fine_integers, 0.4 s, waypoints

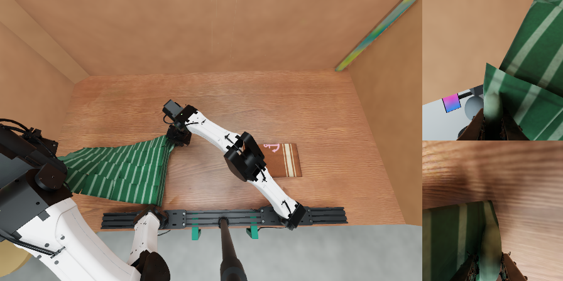R 312 215 45, -22 49 -85, -27 -86 -43, 12. L 123 493 392, 1 87 -50, -8 -50 -86, 11. Camera 67 35 782, 34 0 -94, -3 -100 -2
31158,21478,4453,-26162,2835,3869,1249,12265,49318,39167,-20918,889,339,1126

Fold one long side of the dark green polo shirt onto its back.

36909,11805,3832,-29093,1105,1409,0,10376,47132,24387,-24926,-1705,136,0
